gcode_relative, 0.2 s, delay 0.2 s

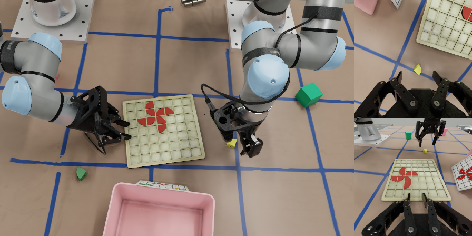R 456 -83 19, -11 70 -71, 99 16 0, 40. L 484 225 38, 0 0 -100, -90 -44 0, 89. Camera 866 10 817, -50 6 -87, 0 100 7

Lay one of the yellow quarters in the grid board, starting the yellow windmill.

T1 G91 G1 X0.0 Y0.0 Z0.0 A0.0 B0.0 C0.0 S39.3
T2 G91 G1 X-1.2 Y-0.6 Z-3.8 A0.0 B0.0 C-0.8 S48.0
